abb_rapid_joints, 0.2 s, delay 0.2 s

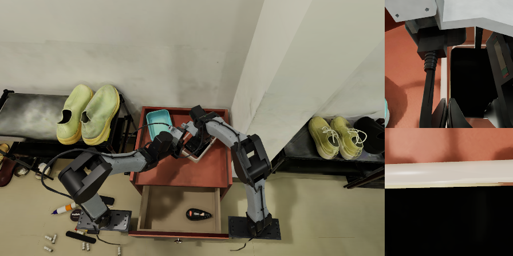R joints 32 121 91 -52 -7 -20, 353 -63 405, 4 16 -99, 80 -60 -7, 90. L joints -42 99 45 20 -3 -8, 342 13 451, 65 -51 -56, -57 -82 8, 4. Camera -103 -37 1345, 50 0 -86, 5 -100 2
T_ROB_R: MoveAbsJ [32.4,121.3,91.0,-52.4,-6.9,-20.1], vmax, fine, tool0;
T_ROB_R: g_MoveTo 90.1;
T_ROB_L: MoveAbsJ [-42.2,99.1,44.6,20.2,-3.3,-7.6], vmax, fine, tool0;
T_ROB_L: g_MoveTo 3.7;

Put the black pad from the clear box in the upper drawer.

T_ROB_R: MoveAbsJ [31.9,119.5,95.9,-58.9,-7.0,-20.8], vmax, fine, tool0;
T_ROB_R: g_MoveTo 49.9;
T_ROB_L: MoveAbsJ [-42.6,99.0,44.6,20.6,-4.0,-7.8], vmax, fine, tool0;
T_ROB_L: g_MoveTo 0.0;
